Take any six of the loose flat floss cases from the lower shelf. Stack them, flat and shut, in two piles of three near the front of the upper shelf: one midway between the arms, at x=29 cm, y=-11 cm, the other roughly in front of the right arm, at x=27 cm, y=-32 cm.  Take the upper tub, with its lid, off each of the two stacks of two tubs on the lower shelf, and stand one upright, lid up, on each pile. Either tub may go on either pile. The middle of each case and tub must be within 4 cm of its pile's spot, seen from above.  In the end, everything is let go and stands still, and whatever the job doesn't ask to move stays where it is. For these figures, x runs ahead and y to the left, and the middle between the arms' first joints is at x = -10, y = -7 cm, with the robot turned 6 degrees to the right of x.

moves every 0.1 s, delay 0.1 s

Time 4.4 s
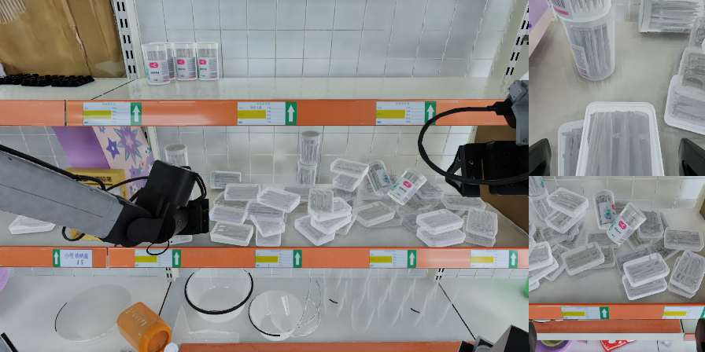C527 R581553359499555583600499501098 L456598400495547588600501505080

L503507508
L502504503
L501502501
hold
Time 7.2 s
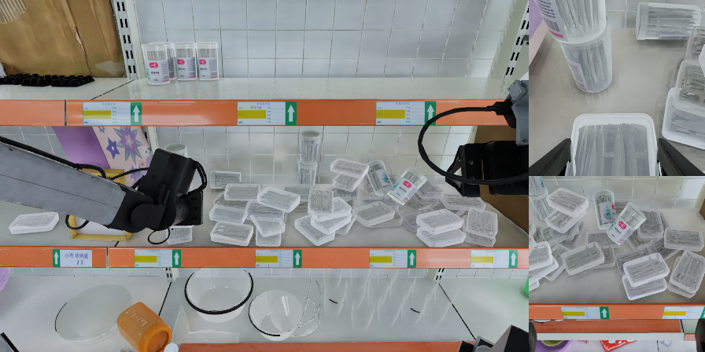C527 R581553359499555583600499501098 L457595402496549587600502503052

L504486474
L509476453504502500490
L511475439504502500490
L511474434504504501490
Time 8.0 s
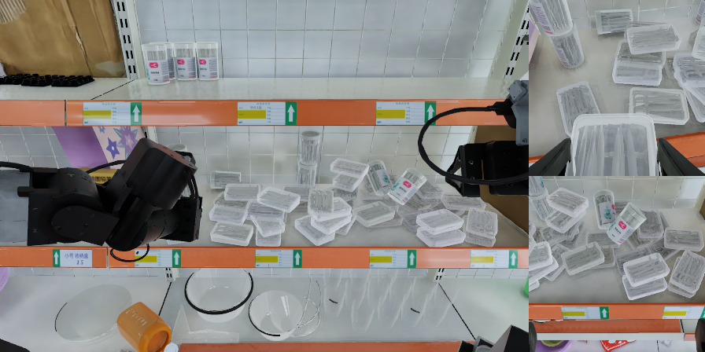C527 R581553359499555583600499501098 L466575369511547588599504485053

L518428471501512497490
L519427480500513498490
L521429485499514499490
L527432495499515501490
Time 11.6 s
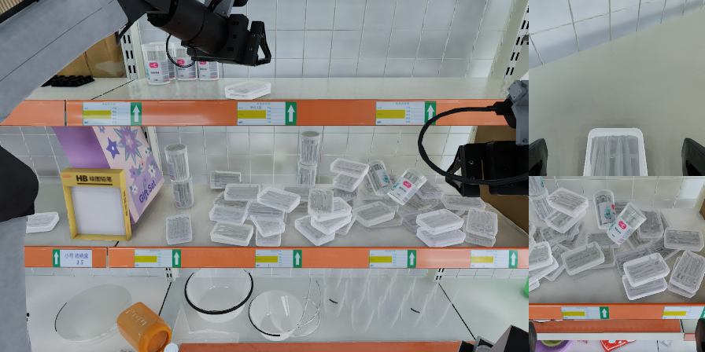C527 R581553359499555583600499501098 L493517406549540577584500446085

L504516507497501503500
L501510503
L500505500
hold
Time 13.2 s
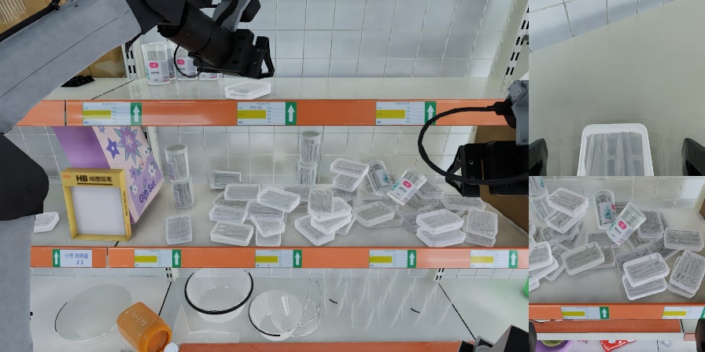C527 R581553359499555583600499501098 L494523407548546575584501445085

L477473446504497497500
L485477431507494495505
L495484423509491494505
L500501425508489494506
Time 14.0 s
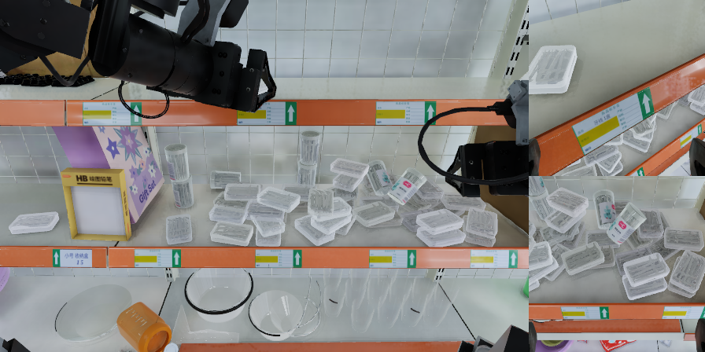C527 R581553359499555583600499501098 L493524363549533581585502447095

L495569487503487498500
L497572503502490499500
L499573513501494499500
L501570526500498501500
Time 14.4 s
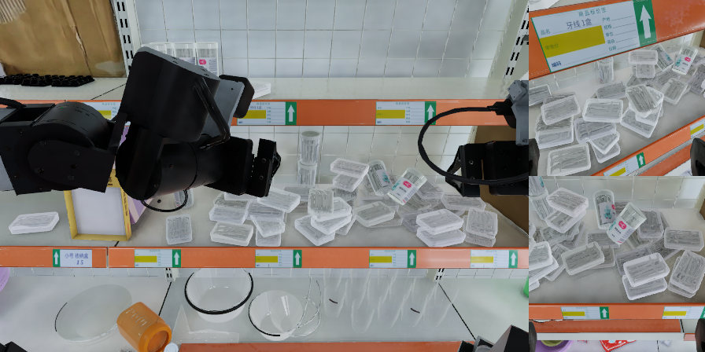C527 R581553359499555583600499501098 L495548359543529586589501455095

L501569535499501502500
L506567542497506505500
L510569545495511508500
L517558546495513507500
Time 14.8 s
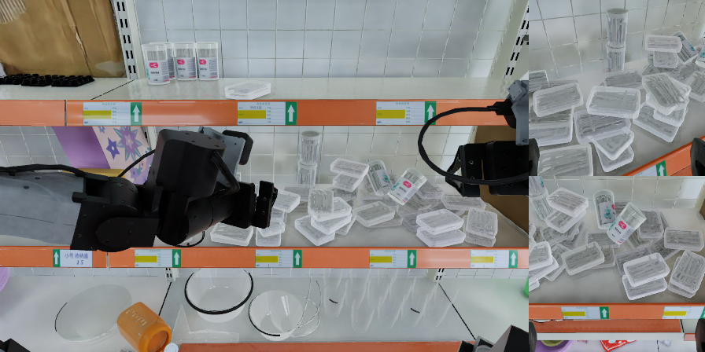C527 R581553359499555583600499501098 L494568373540527587591498458095

L523549544495514506500
L527536535497512504500
L529520530499509502500
L525498518501507498500
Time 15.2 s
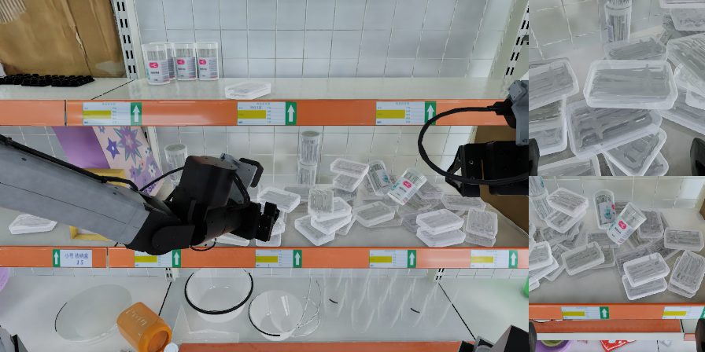C527 R581553359499555583600499501098 L497587389544536582588502452095

L517487510503504497500
L511486505503502497500
L509488505503501498500
L508488504502501498500
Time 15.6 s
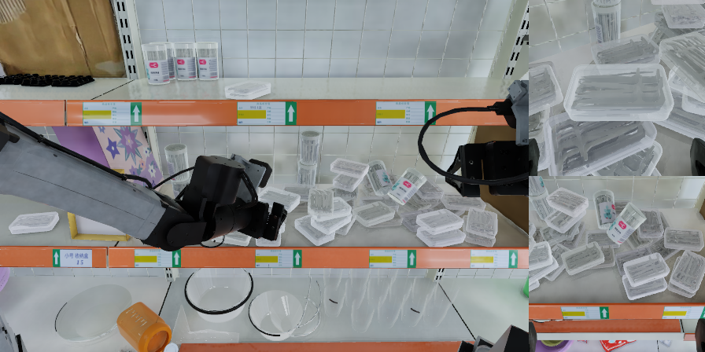C527 R581553359499555583600499501098 L500588391547537580586502449095

L508489504502501498500
L506492503
L504497501
hold
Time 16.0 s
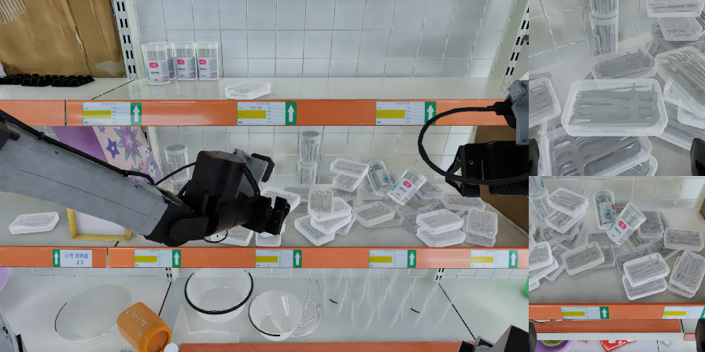C527 R581553359499555583600499501098 L502586392548534581586501448095

hold
hold
hold
hold
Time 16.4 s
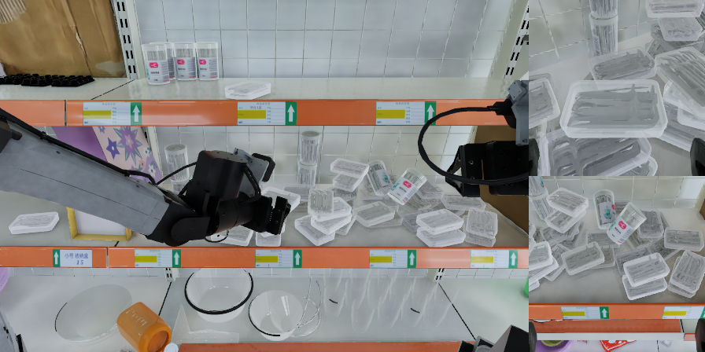C527 R581553359499555583600499501098 L502585392548534581586501448095

hold
L506502511
L512503521
L514506526
L511508527
L508508521
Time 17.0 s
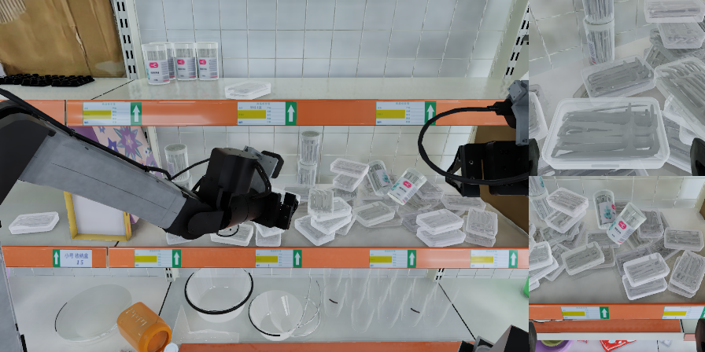C527 R581553359499555583600499501098 L507587398548534581585501448095

L506508516
L502506509
L499503506
L498501504
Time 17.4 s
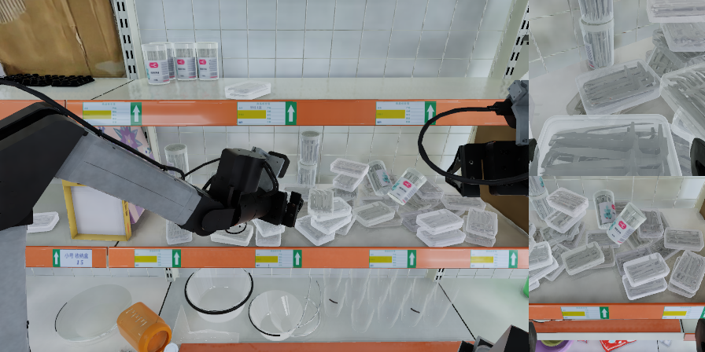C527 R581553359499555583600499501098 L510589402549534580585501448095

L497500504
L497501503
L497502503
L498502502
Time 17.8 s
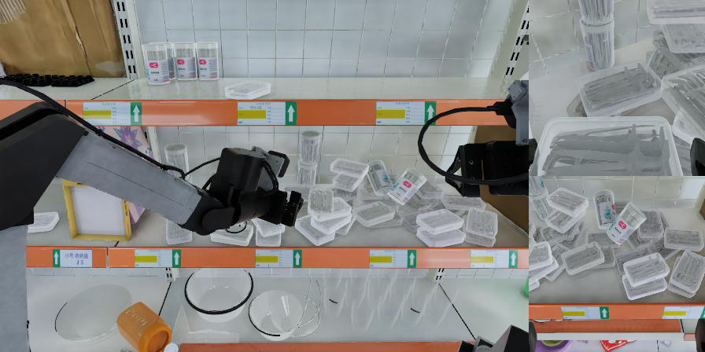C527 R581553359499555583600499501098 L510589403549534580585501448095

L498502501
hold
hold
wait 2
L500500500500499500477
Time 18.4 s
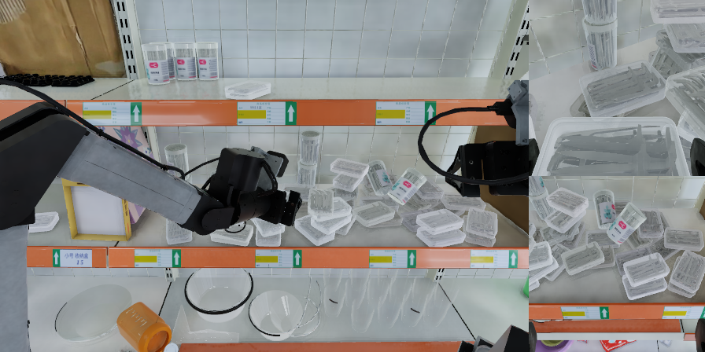C527 R581553359499555583600499501098 L509589403548534581586501448095

L500501500500499500477
L500501500500499500490
L500501499500500500490
L500501499500500500490
L500496498
L500491498
L499485497
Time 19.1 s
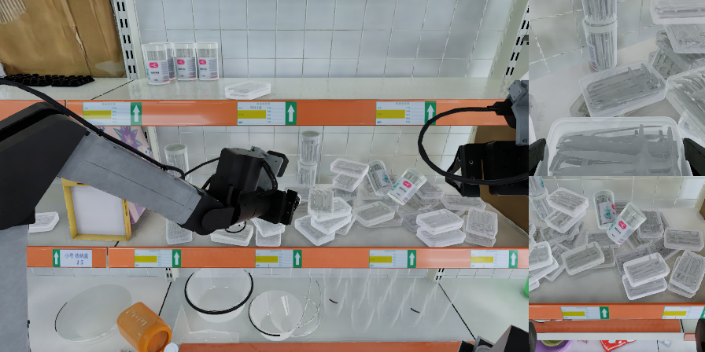C527 R581553359499555583600499501098 L509589403548534581586501448083

L499479496
L498479496
L499479496
L499479497502500497490
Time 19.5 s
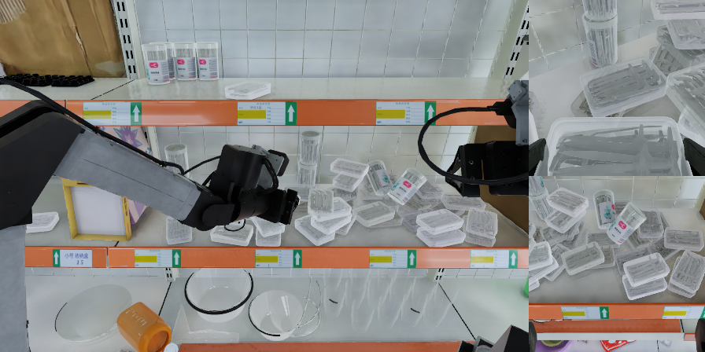C527 R581553359499555583600499501098 L509589403548537580585502448083

L499479498502500497490
L500479498502500497490
L500479497502500497490
L501481498503500497490
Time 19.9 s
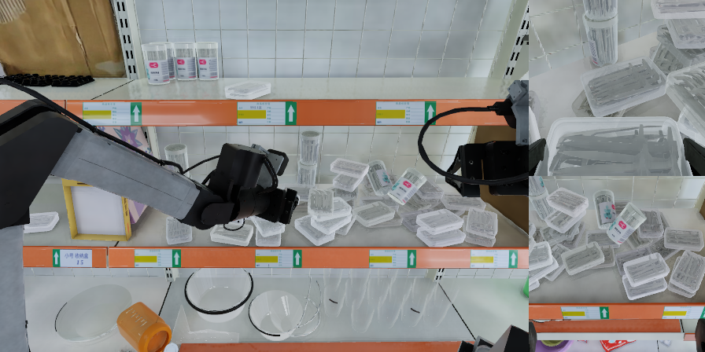C527 R581553359499555583600499501098 L509588403547537580585502448083

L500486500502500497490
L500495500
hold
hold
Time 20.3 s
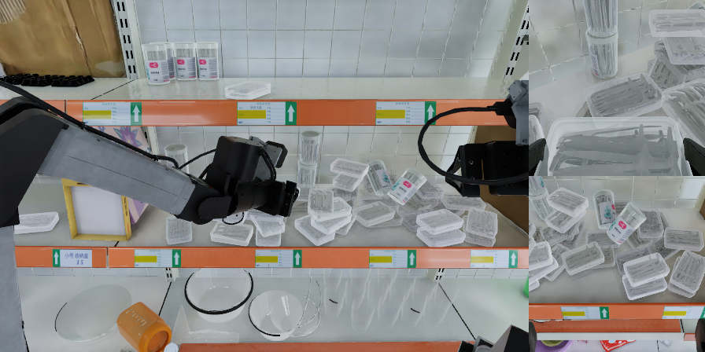C527 R581553359499555583600499501098 L509584403548534581586501448083

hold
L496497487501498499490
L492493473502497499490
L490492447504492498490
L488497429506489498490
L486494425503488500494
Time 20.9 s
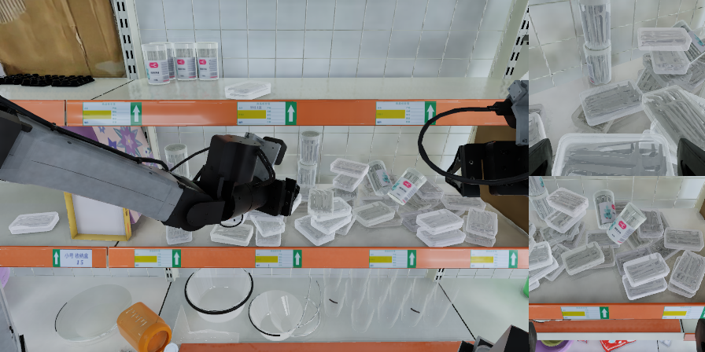C527 R581553359499555583600499501098 L509576392549527583586499449076

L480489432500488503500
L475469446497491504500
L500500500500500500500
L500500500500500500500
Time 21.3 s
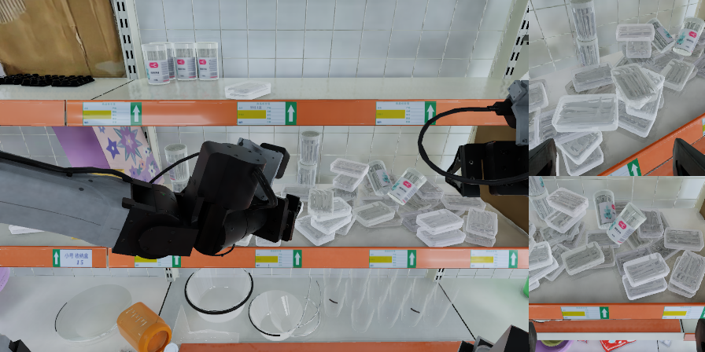C527 R581553359499555583600499501098 L507567369546526585588500452073

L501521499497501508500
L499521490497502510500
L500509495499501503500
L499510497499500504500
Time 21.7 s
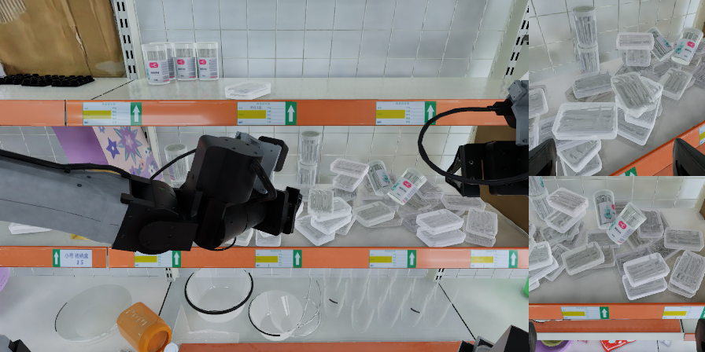C527 R581553359499555583600499501098 L507567370546527585588500452073

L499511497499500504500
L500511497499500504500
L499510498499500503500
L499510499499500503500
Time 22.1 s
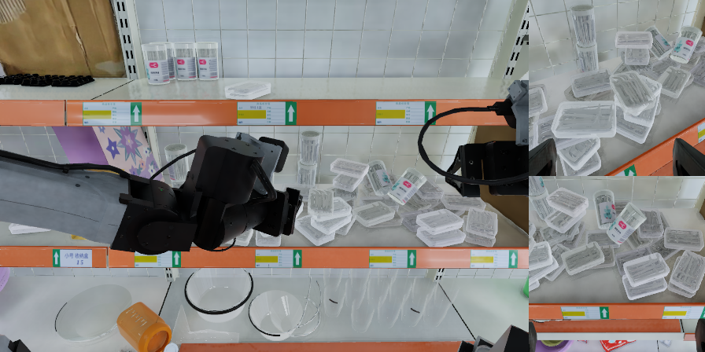C527 R581553359499555583600499501098 L507567369546527584588500452073

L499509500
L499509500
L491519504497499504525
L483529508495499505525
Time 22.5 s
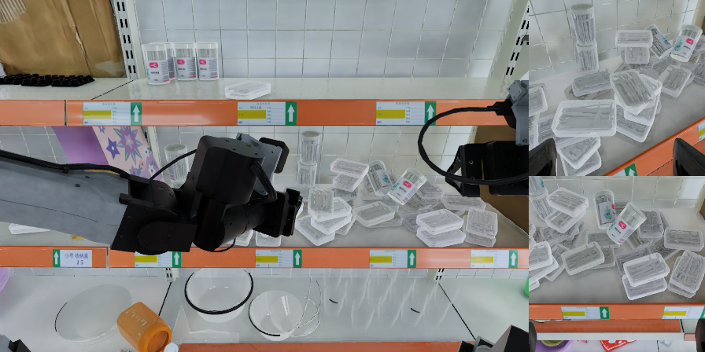C527 R581553359499555583600499501098 L507568369546528584588501452080

L477538512493499506512
L474538517492499505500
L487530523493500502500
L501523528495501500500
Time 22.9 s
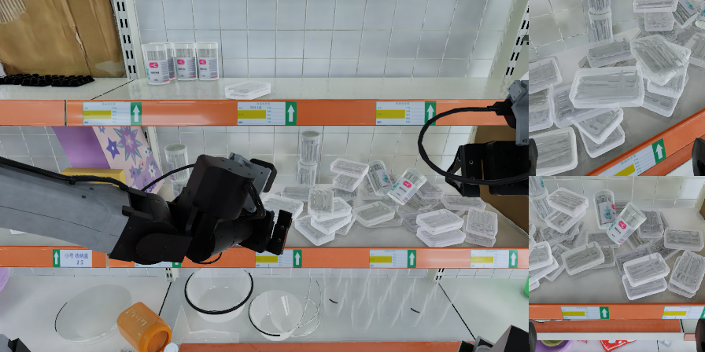C527 R581553359499555583600499501098 L500580373541537584589505454097

L513520531497502499500
L518518532498503499500
L516503523500503498500
L513491515501503497500
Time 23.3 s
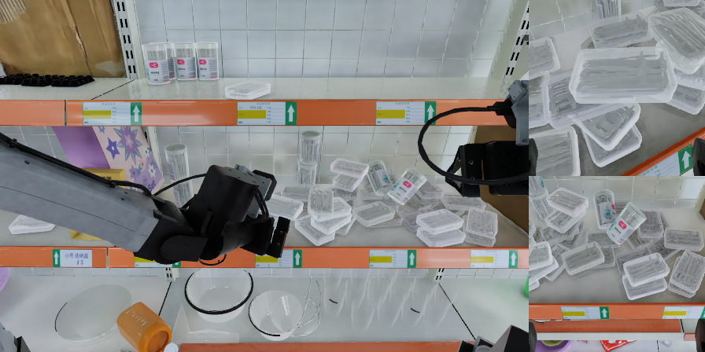C527 R581553359499555583600499501098 L500590381539542582589505455097

L509486509502503497500
L508487508502502497500
L506489508502502497500
L506489508502501497500
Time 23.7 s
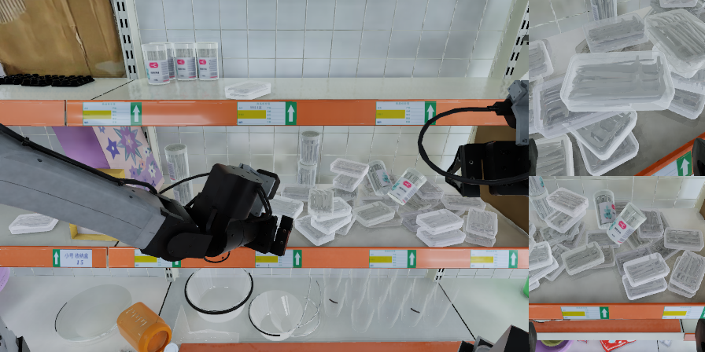C527 R581553359499555583600499501098 L502590382540542581589505454097

L504491507
L503496503
L501499502
hold
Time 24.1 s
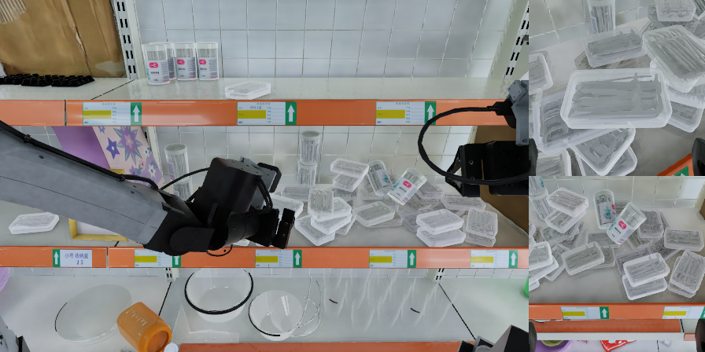C527 R581553359499555583600499501098 L503587384542540582588503453097

hold
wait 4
L506498511500500499500
L511497521499500498500
L514499526
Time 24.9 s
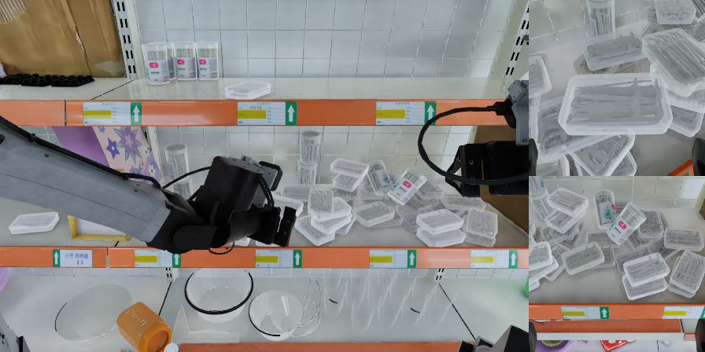C527 R581553359499555583600499501098 L504587386542539582588503453097

L514503525
L512507518
L510509513
L506507506
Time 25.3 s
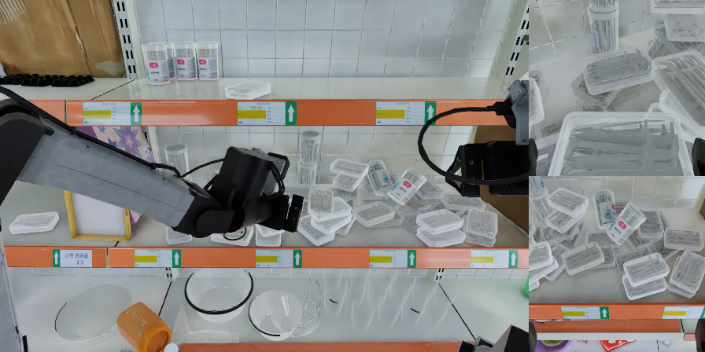C527 R581553359499555583600499501098 L508587395541539582589501455097

L503504502
L501501499
hold
hold
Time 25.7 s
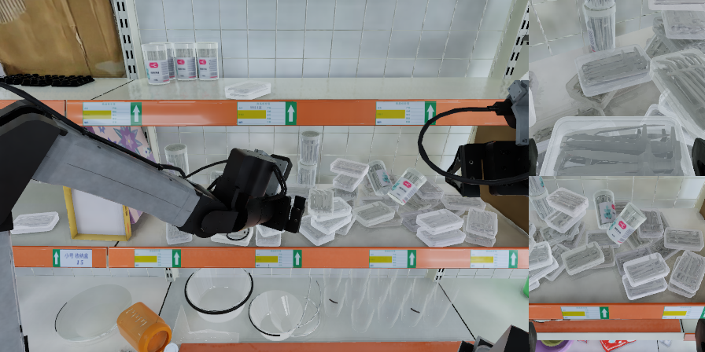C527 R581553359499555583600499501098 L509589396542540582589501454097

L501501499500500500475
L501501499500500500475
L501500499500500500489
L501501499500500500490
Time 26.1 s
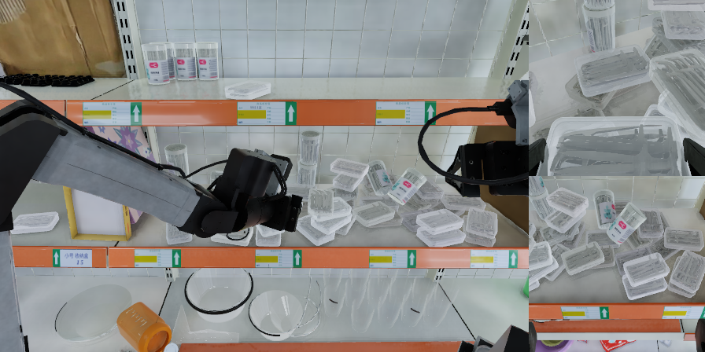C527 R581553359499555583600499501098 L509588396543539581588501453083

L501501499500500500490
L501501499500500500490
L500496498
L499491498
L499485497
L498479497
L497479497
L497479497502499497490
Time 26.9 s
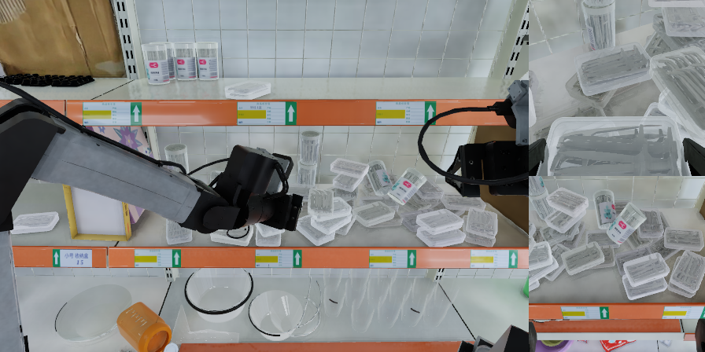C527 R581553359499555583600499501098 L509588396542542581588502453083

L498480498502499497490
L498481498502499497490
L498481498503499497490
L498481498503499497490
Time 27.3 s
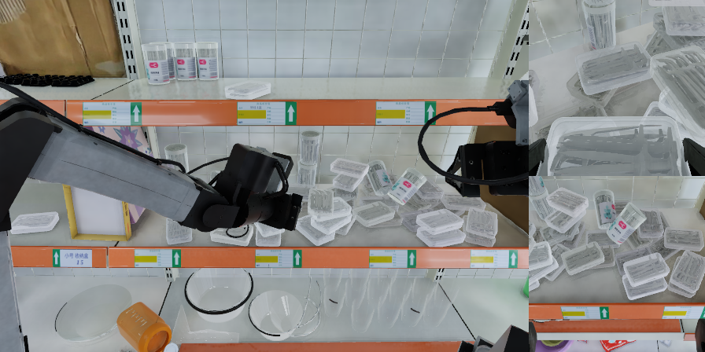C527 R581553359499555583600499501098 L509588396541542581588502453083

L498483499502499497490
L499490499
L500497499
hold
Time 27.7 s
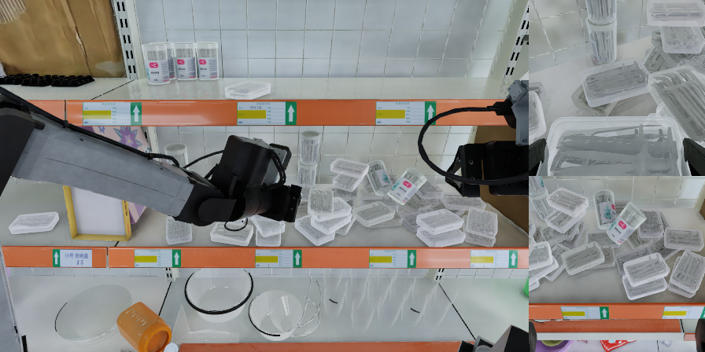C527 R581553359499555583600499501098 L509583395542539582589501454083

L500502499
L500502499
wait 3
L497497487
L493492475501499500490
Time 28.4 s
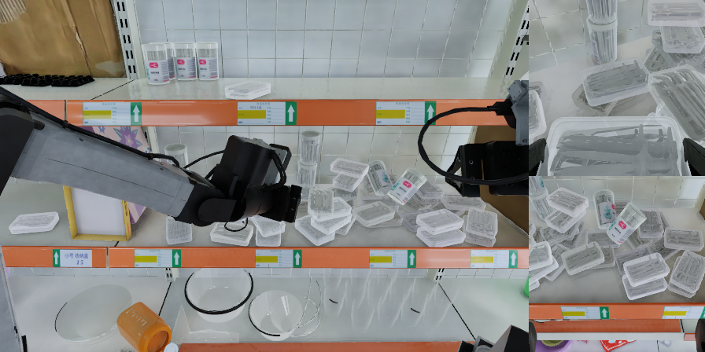C527 R581553359499555583600499501098 L509583395542539582589501454083

L490485452503496499490
L486488436504493499490
L483483434502493500490
L480475442500492502490
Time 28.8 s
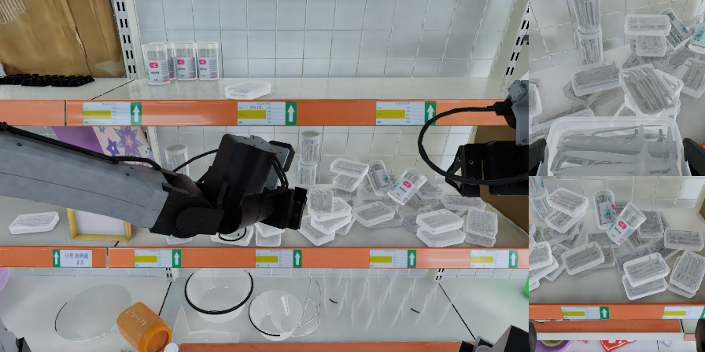C527 R581553359499555583600499501098 L509574377544535583588501453083

L478457458500494501490
L482439468500497498490
L487422477501500494490
L489418479501502494490
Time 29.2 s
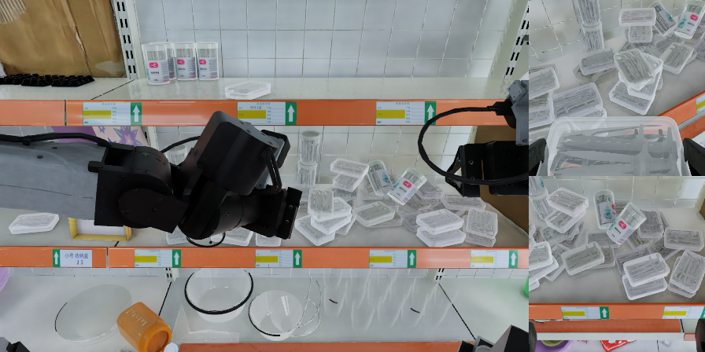C527 R581553359499555583600499501098 L503561360541540582588505453083

L490421487501504496490
L492424494501504497490
L492430511501504497490
L496437524502505499490
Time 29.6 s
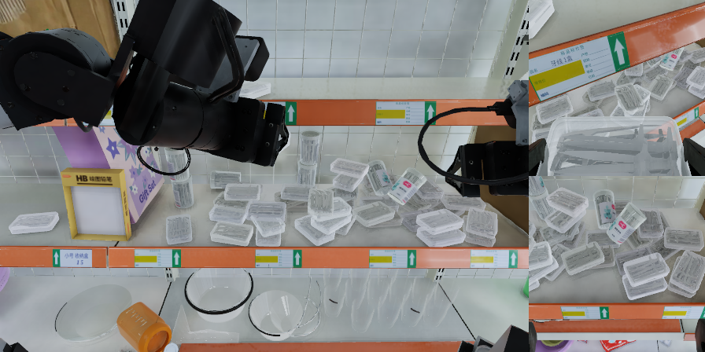C527 R581553359499555583600499501098 L497531355546536581587500451083

L499461545501505503490
L503479557500506506490
L505498568498507508490
L508509572496508508490
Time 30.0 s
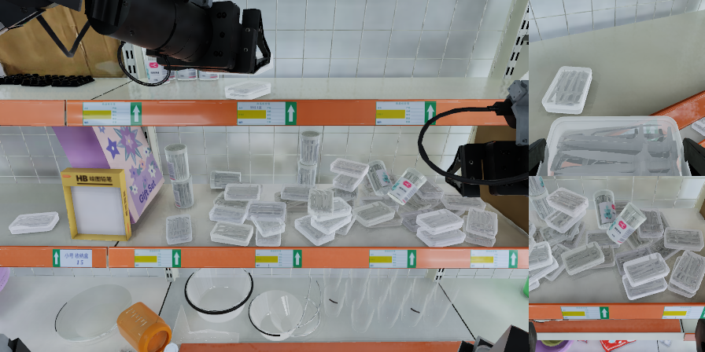C527 R581553359499555583600499501098 L491511371545531584588497454083

L509517575496510508490
L510520576496512507490
L513526562496512506490
L516530549497512504490
